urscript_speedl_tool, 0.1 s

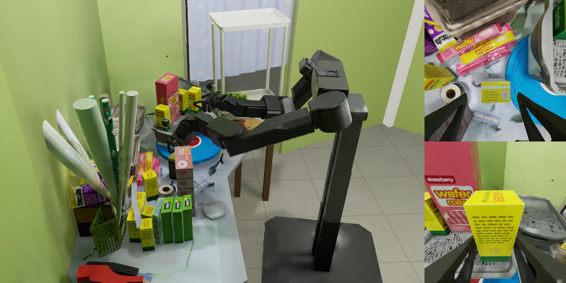R -72 1044 1886, -89 17 42, 42 -1 91, 56. L -173 1118 1593, -43 88 19, 40 0 92, 83. Camera 1254, 0 56 83, 100 0 0

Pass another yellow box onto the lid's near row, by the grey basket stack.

speedl(in_tool([-0.005, 0.000, 0.005, 0.00, 0.00, 0.00]), a=5) # right
rq_move(130) # right
speedl(in_tool([-0.003, -0.012, 0.025, 0.08, 0.06, 0.08]), a=5) # left
rq_move(42) # left
